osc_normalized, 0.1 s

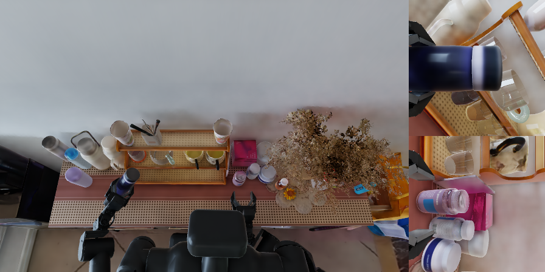R 298 -138 91, 96 4 -26, 4 -100 0, 75. L 306 416 143, 90 -19 -39, -36 -82 -44, 66. Camera 63 24 1302, 40 3 -92, 5 -100 -1

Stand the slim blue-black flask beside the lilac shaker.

[0.000, 0.000, 0.000, 0.000, 0.000, 0.000, -0.42, 0.010, 0.086, 0.016, -0.076, -0.055, 0.042, 0.55]
